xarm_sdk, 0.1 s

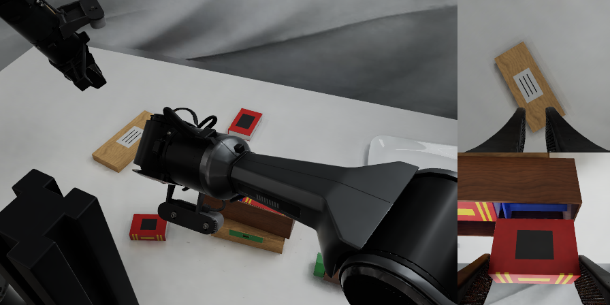R 284 57 160, 63 -4 -77, 5 100 -1, 64. L 370 324 217, 40 -20 -89, -67 -73 -13, 15. Camera -100 -86 616, 66 23 -72, 32 -95 0
right.set_servo_cartesian([284.2, 57.2, 159.9, -179.6, 39.5, 177.4])
right.set_gripper_position(543)
left.set_servo_cartesian([369.7, 323.6, 216.8, -171.4, -25.4, -46.3])
left.set_gripper_position(131)

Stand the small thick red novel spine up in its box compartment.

right.set_servo_cartesian([284.9, 57.9, 154.6, -179.7, 39.7, 177.1])
right.set_gripper_position(455)
left.set_servo_cartesian([369.6, 323.5, 216.8, -171.5, -25.5, -46.3])
left.set_gripper_position(129)
